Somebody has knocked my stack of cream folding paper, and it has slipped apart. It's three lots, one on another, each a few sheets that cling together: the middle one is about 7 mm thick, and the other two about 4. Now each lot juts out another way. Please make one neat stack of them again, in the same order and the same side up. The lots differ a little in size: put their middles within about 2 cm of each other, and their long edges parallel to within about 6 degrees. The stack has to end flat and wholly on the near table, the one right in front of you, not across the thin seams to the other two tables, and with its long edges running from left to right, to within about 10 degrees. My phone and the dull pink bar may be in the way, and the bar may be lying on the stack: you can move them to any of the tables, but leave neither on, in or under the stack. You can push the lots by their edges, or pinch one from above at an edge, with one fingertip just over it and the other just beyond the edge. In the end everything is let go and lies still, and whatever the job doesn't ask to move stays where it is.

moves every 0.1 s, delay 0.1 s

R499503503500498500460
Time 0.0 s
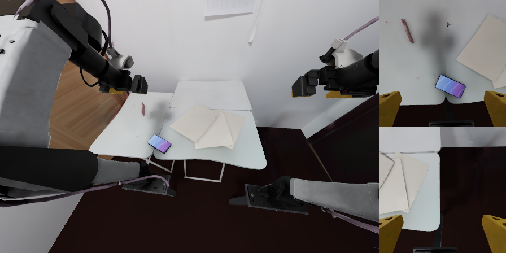C553 R594562327504589546599501489094 L437562341505588546600499490094

R498507505500496500460
R495516513500492500460
R491522519501487500472
R486528523500482500484
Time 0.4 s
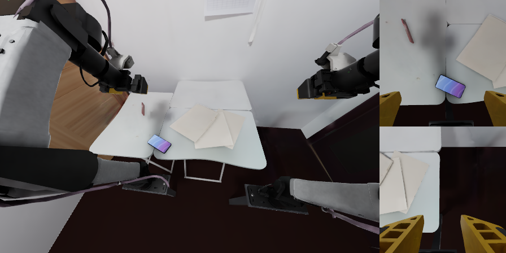C553 R594566329503589546600501491036 L437562341505588546600499490094

R483531525500479501500
R485526522500480501500
R484526522500480501500
R483527524501479500500
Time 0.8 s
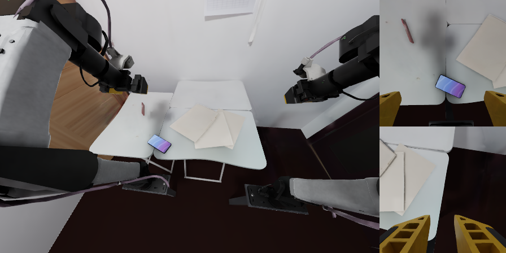C553 R592575335497589545600501506027 L437562341505588546600499490094

R483525521501480500500
R483527521500480501500
R483527523501479501500
R484525522501480501500
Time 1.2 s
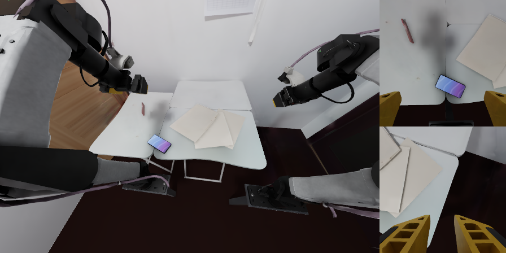C553 R588586343488589543597501525027 L437562341505588546600499490094

R483527521501479501500
R483528523502479501500
R483525521502480501500
R482528521500480502500
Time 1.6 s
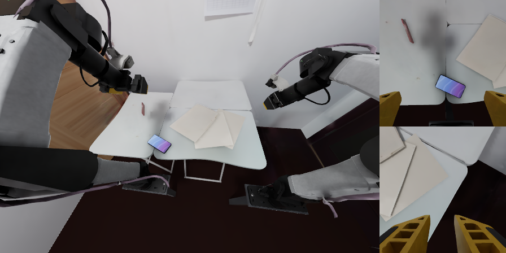C553 R584595350481589540591501542027 L437562341505588546600499490094

R482528523501479501500
R484524522502480501500
R484522524503479501500
R483520528504478501500
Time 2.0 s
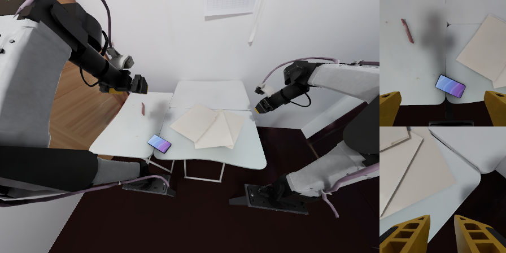C553 R581607355473591533582503557027 L437562341505588546600499490094

R484516529505480502500
R484515531506480502500
R485513531507480502500
R485513531507481501500
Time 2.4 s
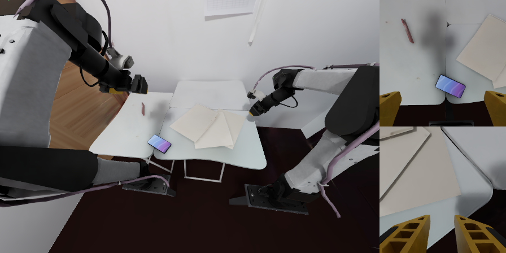C553 R577617361467591526571506571027 L437562341505588546600499490094

R488506523506486501500
R489502522506487501500
R490500522507489502500
R490502521506489502500
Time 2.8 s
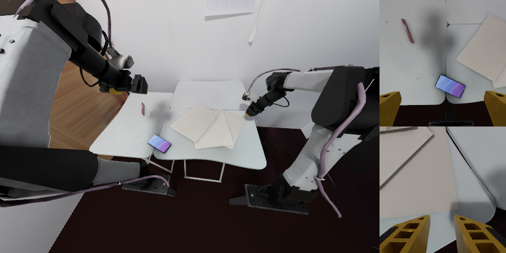C553 R575623365464591522562505578027 L437562341505588546600499490094

R489503517505490502500
R490501517505491502500
R491498517505492502500
R491498517505492502500
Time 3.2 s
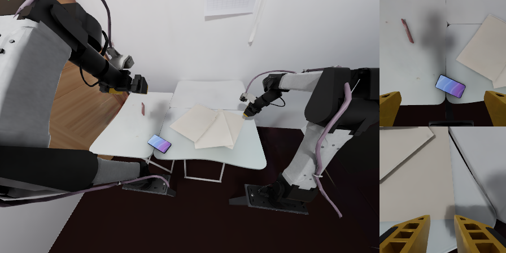C553 R574626368462590520555504583027 L437562341505588546600499490094

R491499515504493502500
R490500513503493502500
R491498511503494502500
R492495510503495502500
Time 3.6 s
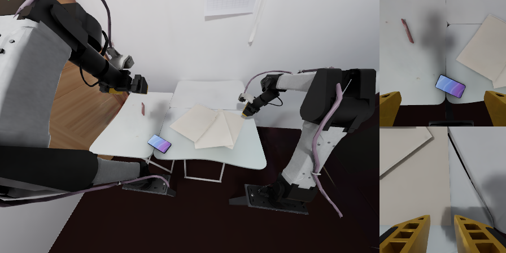C553 R573628370461590520552504585027 L437562341505588546600499490094

R493493509503496502500
R494493509504497502500
R493494509503497502500
R493494508503498502500
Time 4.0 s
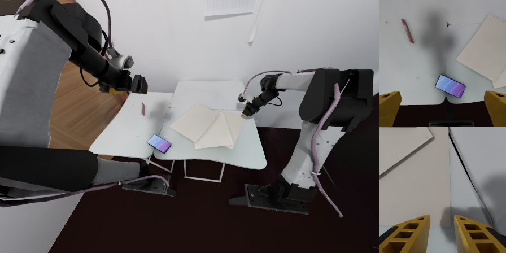C553 R573628371461590519550504587027 L437562341505588546600499490094

R494495507503498502500
R496497504
R499498504
R500499503
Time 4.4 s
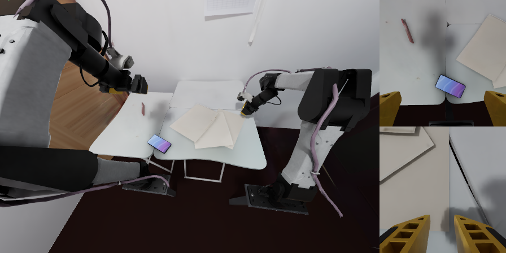C553 R572627372459589520548503587027 L437562341505588546600499490094

hold
hold
hold
hold
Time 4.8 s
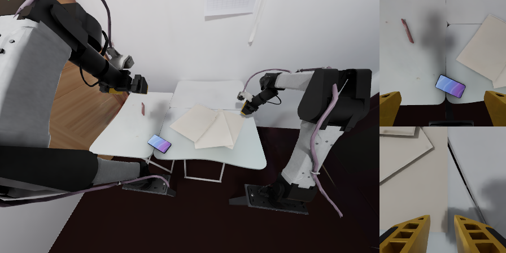C553 R571627372459589521548502588027 L437562341505588546600499490094

hold
R497509503
R494516506
R492520506
R494516502
R498513500
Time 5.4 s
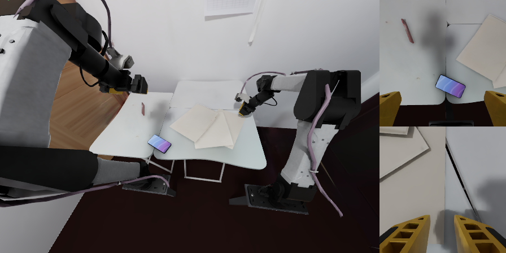C553 R569631375458588521546501589027 L437562341505588546600499490094

R501510500
R501512497498502500500
R501514495497502500500
R500515493496502500500
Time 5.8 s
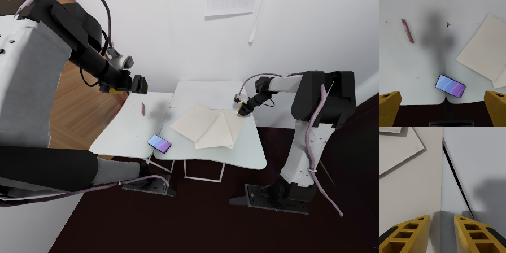C553 R569633377458588523546499589027 L437562341505588546600499490094

R500517491495502501500
R500518490495502501500
R500516490495502500500
R500513489495502501500
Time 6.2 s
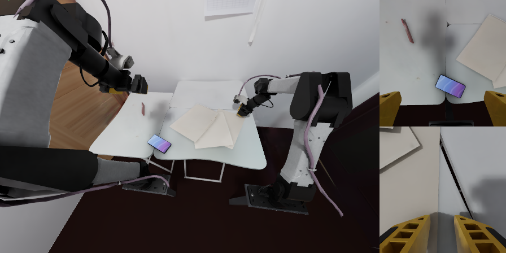C553 R569636377459588523546499589027 L437562341505588546600499490094

R500510489496502500500
R500509490496502500500
R500508489495502500500
R500507490496502500500
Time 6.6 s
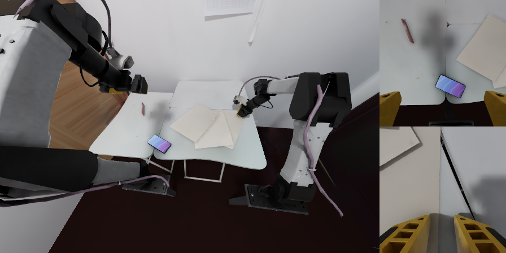C553 R569637377459588523546499589027 L437562341505588546600499490094

R501506492496502500500
R501505493497502500500
R501505493497501500500
R501504493
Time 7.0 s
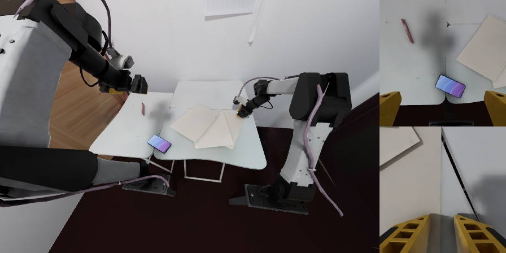C553 R569637376458588522548500588027 L437562341505588546600499490094

R501504494
R501504496
R502504497
R502504497
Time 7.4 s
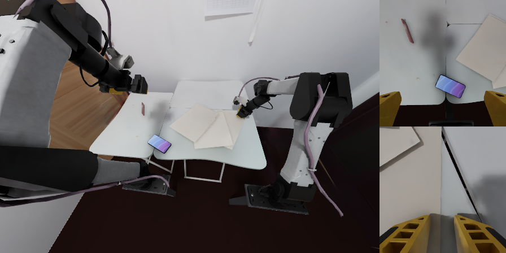C553 R569637376458588522548501588027 L437562341505588546600499490094

R502504497
R502503498
R502504498
R502503498
R502503498
R502503498
R502503498
R501503498
R501503498
R502503498
R501503498
R501503498499500499473
R502503498499500499473
R504504503501500498492
R504504503501500498492
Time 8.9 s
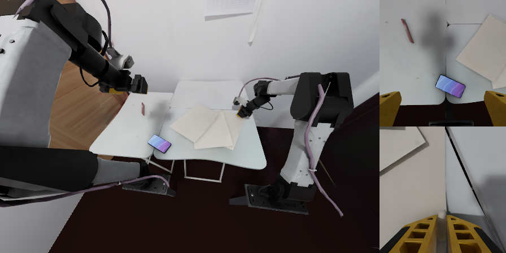C553 R568637374456588520547504588009 L437562341505589546600499490094

R504503503501500498492
R503496505502500498492
R503489506504500498492
R504489506504500498492
R504490506504500498492
R503489506504500498492
R503490506504500498492
R503490506504500498492
R503490506504500498492
R503490506504500498492
R502490505503500498492
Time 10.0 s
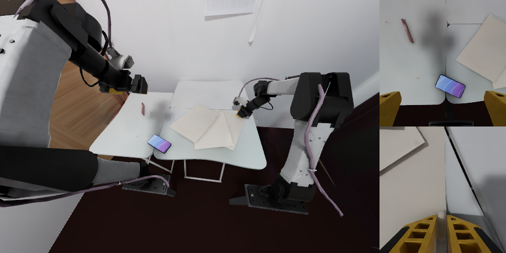C553 R568637374457588520547503588008 L437562341505589546600499490094

R501491504
R501491503
R501492503
R499492503
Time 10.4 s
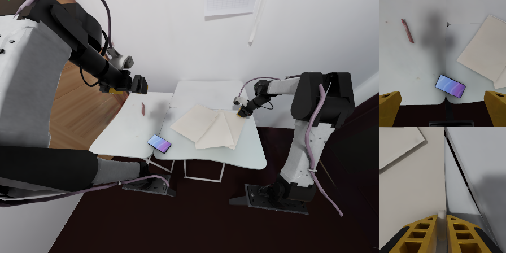C553 R569637375459589522548501588009 L437562341505589546600499490094

R498493503
R498494503
R498494502
R498494503
R498494503
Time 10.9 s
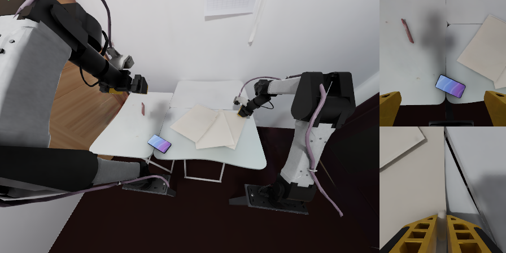C553 R570637375460589522548500588009 L437562341505589546600499490094

R498495503
R498495503
R498496503
R498496503
R498497502
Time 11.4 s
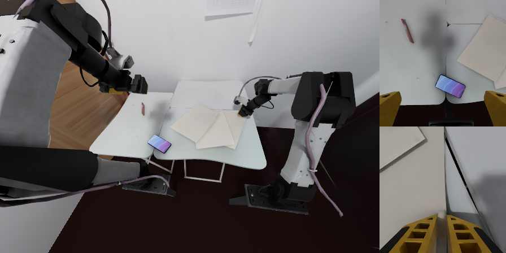C553 R570636375460589522548500588009 L437562341505589546600499490094

R498497501
R497498500
R498498501
R498499500
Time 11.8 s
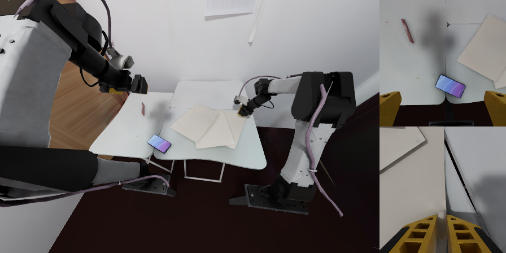C553 R570636376460589522548500588009 L437562341505589546600499490094

hold
hold
hold
hold
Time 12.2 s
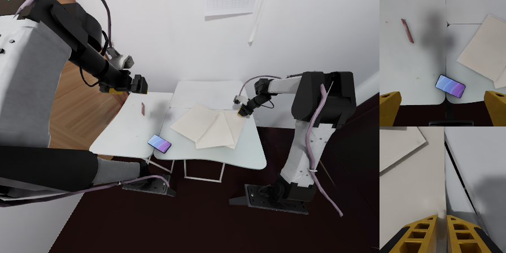C553 R569635376459588522548500588009 L437562341505589546600499490094

R501498500
R501496500
R499490495500504500492
R498485490500508500492
R497489478499515500492 L504503499500501500460
R495500468497521500492 L508506498500502500460
R493511460494525500492 L519513496500505500460
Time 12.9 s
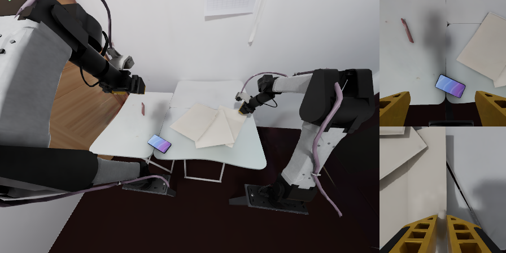C553 R569628374461586531554494584009 L437563341506589545600499490064

R492515457492527501492 L530517493501509500471
R496515468491521501492 L523511492502506500483
R499514473492520500492 L523511492502506500500
R500514475494519499492 L527514493502507500500
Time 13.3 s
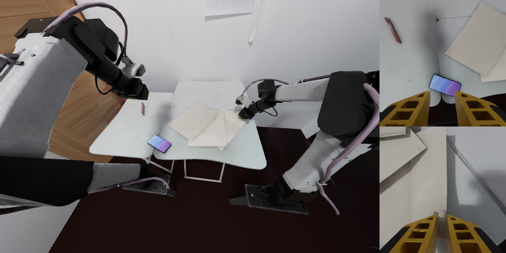C553 R566627365466586537569496572009 L444569340510590543598498481027

R498514470493520499492 L533519491501508500500
R498513470494520499492 L534521490501508500500
R499513471494521499492 L533521490502508500500
R499514470494521499492 L532520490501507500500
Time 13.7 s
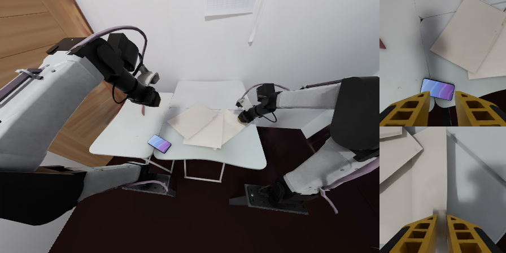C553 R565627358473586542581497559009 L456577338515589543595499469027

R500514470494522499492 L532520490501507500500
R501514470495522499492 L533521491501508500500
R502514471495522499492 L532521490501508500500
R502514471495522498492 L531521490502508500500
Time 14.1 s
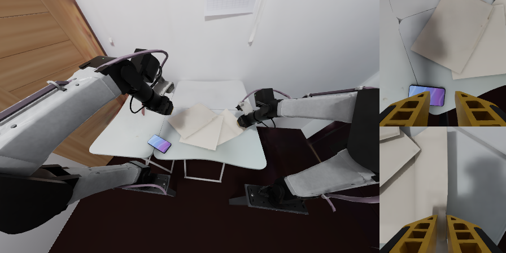C553 R563627351480587546590498544009 L468585336520589540590499457027

R502514471495523498492 L532521491502508500500
R503514471495523498492 L531521491501507500500
R505514471496523498492 L532522491500507500500
R506513471496523497492 L533526492499508501500
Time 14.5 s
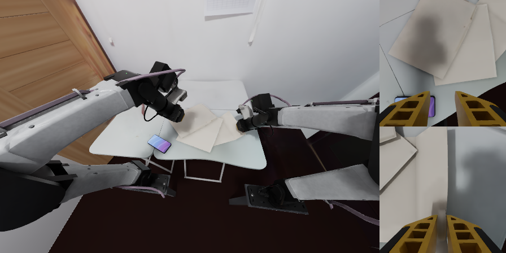C553 R561627343486587547596500528009 L480592333526588539585499447027

R506513471496523497492 L532527492499508501500
R506513472496524497492 L532527491499508502500
R508514470496524497492 L532526491500509502500
R509514471496523496492 L531525491500508501500
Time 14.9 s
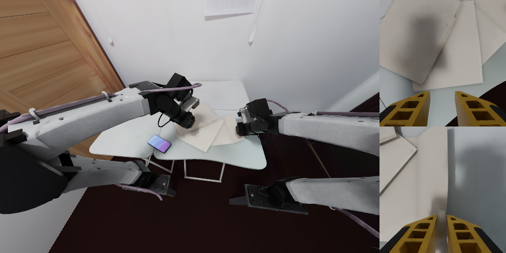C553 R559627337494587549599501511009 L492600331530588536578499438027

R511514477496519496492 L520519493499505501500
R512517485497515495492 L516516494499504501500
R513520489497511495492 L516513495500504501500
R512521489496508494492 L517513494500505501500
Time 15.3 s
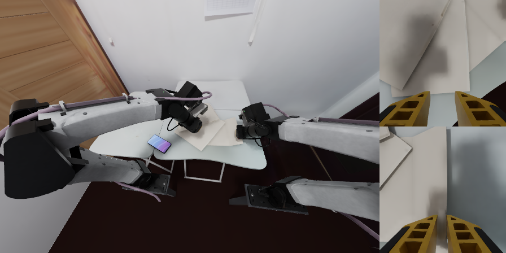C553 R559628332500588548600502497009 L499606329532589533573499432027

R511521490496507494492 L514513494500504501500
R510521491496506494492 L511511495500503501500
R510522490495505494492 L509509496
R510521490495505494492 L509508496500502501500
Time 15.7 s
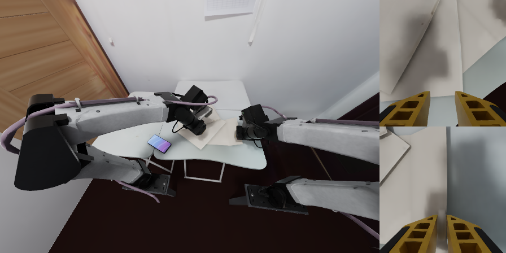C553 R559629332501587549600503493009 L503609328533589532570499429027

R510521490496504494492 L509508497500502501500
R510521490496504494492 L509508497500502501500
R510521489495504494492 L508507497500502500500
R510519489495504494492 L506505497
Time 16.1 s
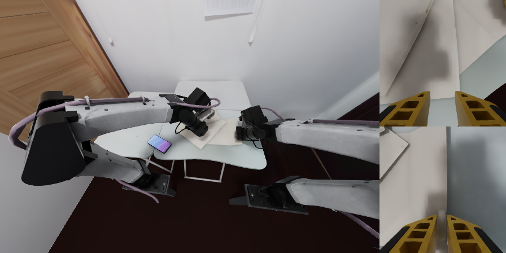C553 R559630332502587549600503492009 L506611328534589531569499427027

R510518490495504494492 L504503497
R510517490495504494492 L503504496
R510517490495503494492 L503503496
R510517490496503494492 L503503496
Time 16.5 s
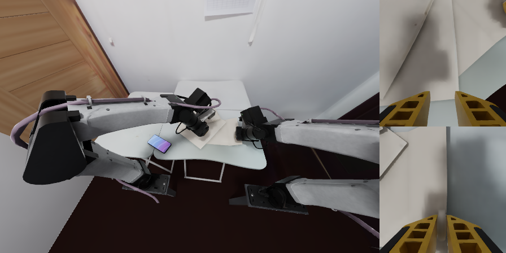C553 R559631332502588548600502491009 L506611328534589531568499427027

R509514492497503495492 L503503496
R506508495498502497492 L502503498
R503503498 L500502499
hold
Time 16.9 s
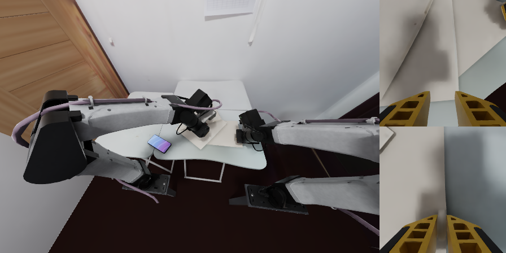C553 R562635330507589546599498489009 L507612327534589530567499426027

hold
hold
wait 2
R499500500500500500519
R499500500500499500519
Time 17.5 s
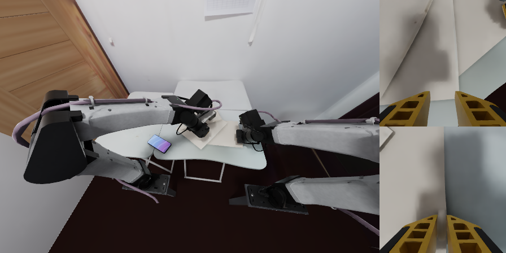C553 R562635330508589546599497488011 L507612327534589530568499426027

R499500500500499500513
hold
hold
hold
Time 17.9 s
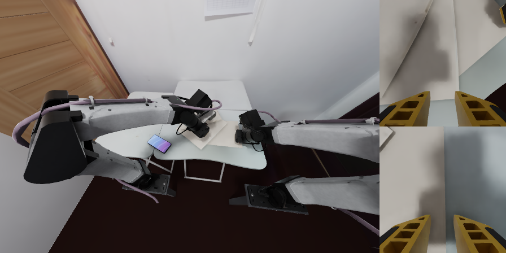C553 R562635330508589546599497488026 L507612327534589530568499427027

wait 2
R500498501
R499495501501500500500
R499488503504500501500 L504502501
R498481505506500502500 L508504503
R498471507509500503500 L517511507500499501500
R499465508511500504500 L525516510500497501500
R506459505508500503500 L531515514500496500500
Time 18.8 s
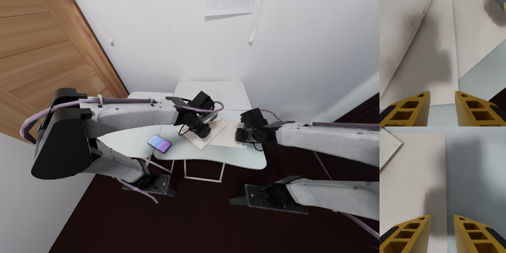C553 R561630331506586551599500488026 L510616328533589530568499426027

R513456501504499502500 L534509517501496499500
R513458505504499502500 L529503516502496498500
R514454508504498503500 L527504514502496498500
R518455502500498502500 L527506514502496498500
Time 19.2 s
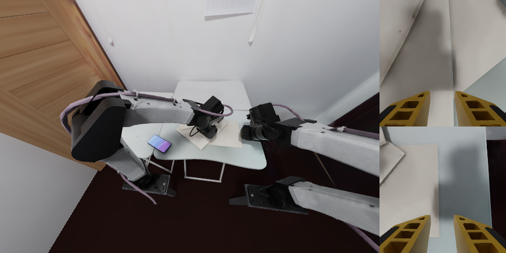C553 R566621328506586551599500488026 L518622331531590530570500428027

R520455501499497502500 L527507515502496498500
R518454503501496502500 L521509512501497498500
R516458503501496502500 L515509509501498498500
R514462502501496501500 L512508508
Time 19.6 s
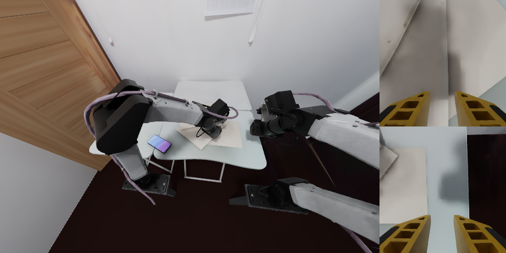C553 R572613326507589545599499487026 L524627333531590531571500430027

R512466502502496501500 L510507506
R509470503503497501500 L508506505
R505476504504497502500 L506507504
R502481505505498502500 L504509504
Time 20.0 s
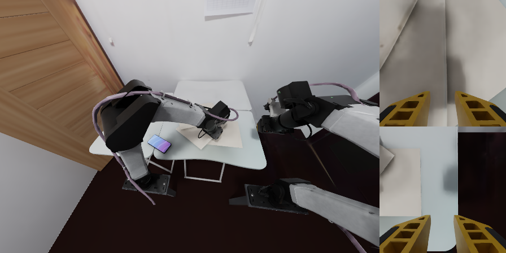C553 R577606325507591541599498488026 L526630334531589532572500430027

R500484505504498502500 L503511502
R500484504504499501500 L500513501
R501484505504500501500 L498515500
R501484505504500501500 L498515499
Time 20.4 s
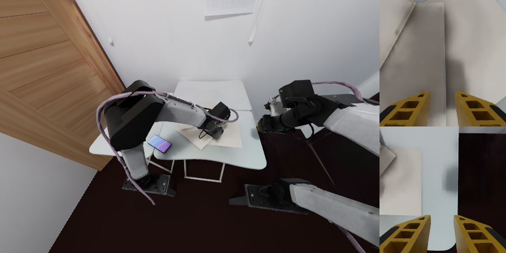C553 R577605325506591542600498490026 L527632336533588533572499431027

R501487504504500501500 L498514499
R500493502 L498511499
R500497500 L498508499
L498506500
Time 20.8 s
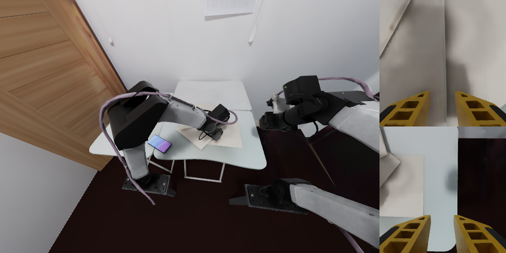C553 R577601326505589545600500490026 L527634335533588533572499431027

L499506500
L499506500
L499506500
L499504500
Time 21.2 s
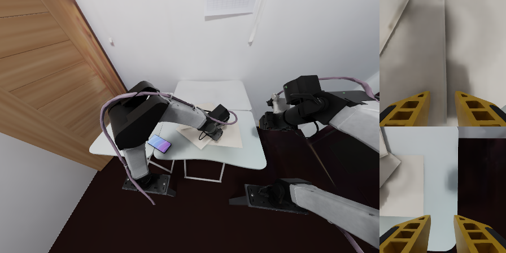C553 R577601326505589545600500490026 L527635335532589533572500431027

L499502500
hold
hold
L500501500500500500473
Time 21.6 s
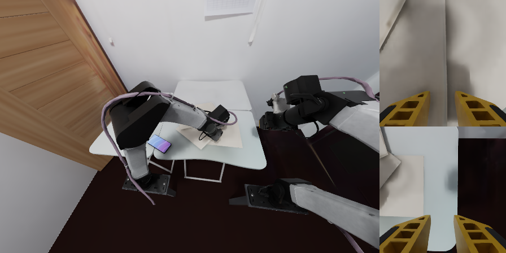C553 R577601326505589545600500490026 L527636335532589533572500431027

L500501500500499500473
L500500500500500500492
L500500500500500500492
L500500500500500500492
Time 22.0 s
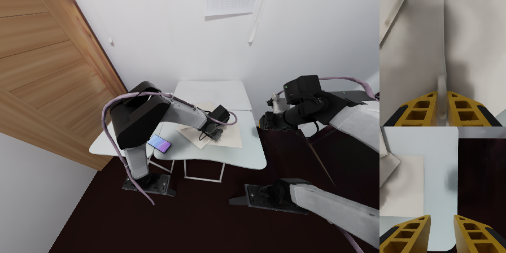C553 R577601326505589545600500490026 L527636335532589533572500431009

L500498500
L501495500501500499492
L502490501502500498492
L503484502502500497492
L503484502502500497492
L503485502502500497492
L503485502502500497492
L503485502502500497492
L503485502502500497492
L503485502502500497492
L503486502502500497492
L503489501502500497492
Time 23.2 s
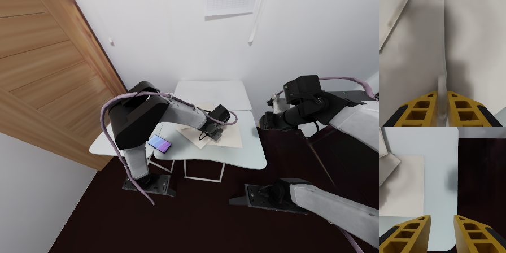C553 R577601326505589545600500490026 L527634336532588534573500431009

L502494501
L501497500
hold
hold
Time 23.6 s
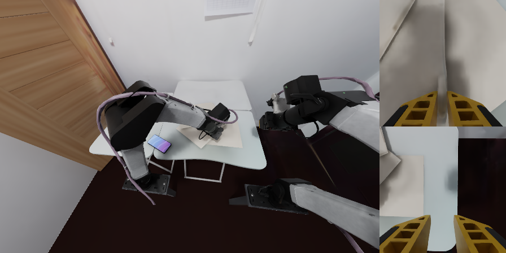C553 R577601326505589545600500490026 L527632336534587535573499431009

L500496501
L499493501
L498484503
L496476504
L497464509
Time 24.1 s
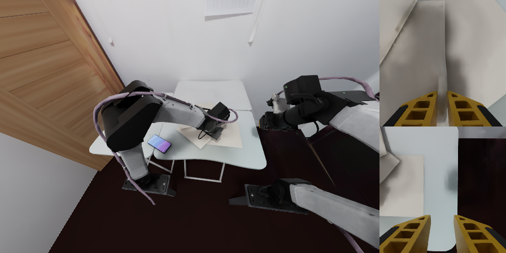C553 R577601326505589545600500490026 L527631335533588535573499431009

L499453515502500497492
L500451517502505496492
L498454517502509496492
L501469510501517497492
